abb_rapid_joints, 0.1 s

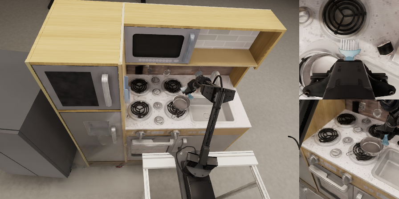R joints -14 38 1 22 38 -54, 416 -74 145, 29 15 -94, 39 -92 -3, 18. Camera -194 257 940, 58 -11 -81, -9 -99 8
MoveAbsJ [-14.1,37.9,1.1,21.9,37.7,-53.5], vmax, fine, tool0;
g_MoveTo 17.9;

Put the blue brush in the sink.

MoveAbsJ [-22.7,34.2,10.3,23.0,31.6,-51.7], vmax, fine, tool0;
g_MoveTo 0.0;
